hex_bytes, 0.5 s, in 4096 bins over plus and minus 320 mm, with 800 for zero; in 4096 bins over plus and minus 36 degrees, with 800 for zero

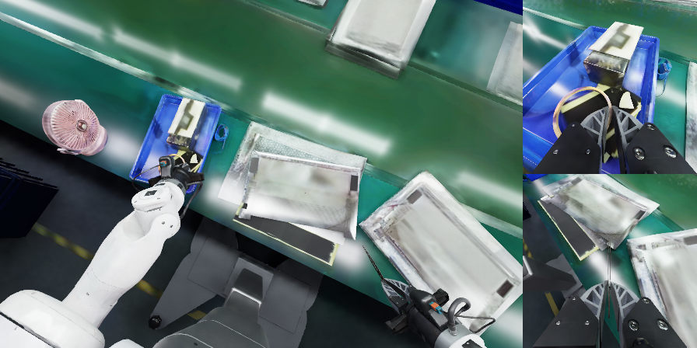R 314 627 -117, -24 85 47, 89 0 46, 4. L -245 678 211, -8 74 67, 99 0 11, 4. Camera 723, 0 96 27, 100 0 0

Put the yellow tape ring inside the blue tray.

800800800800800800FFF8087FB7FA800800800B3C
